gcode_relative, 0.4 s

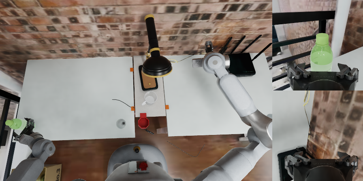R 669 -438 284, 62 -31 -72, 78 17 60, 101. L 309 706 128, 49 77 -41, 85 -53 1, 94. Camera 168 5 1148, 31 -1 -95, -4 -100 0

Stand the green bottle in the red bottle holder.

T1 G91 G1 X0.0 Y0.0 Z0.0 A0.0 B0.0 C0.0 S101.0
T2 G91 G1 X4.8 Y8.2 Z-4.1 A0.0 B0.0 C0.0 S94.9
